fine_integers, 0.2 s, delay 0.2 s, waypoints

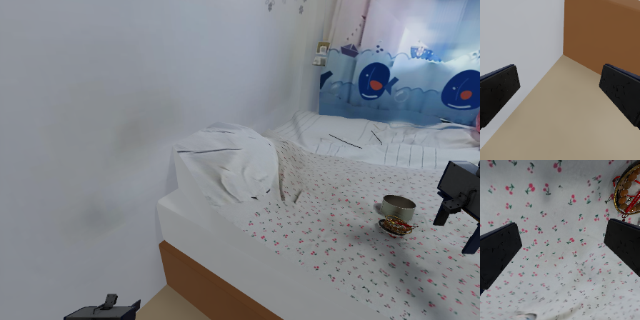R 545 -541 135, 1 0 -100, 100 -3 1, 86. L 572 388 -200, 73 1 -68, 1 -100 -1, 86. Base. Camera 107 -1 561, 90 0 -44, 0 -100 0
54536,-54098,13453,22486,21811,177,8600,57220,38782,-20012,-28657,-93,-12546,8600,0,0,0

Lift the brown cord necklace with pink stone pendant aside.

54550,-54091,13469,22427,21792,268,8600,57217,38766,-20008,-28656,-103,-12550,8600,1337,-1351,372
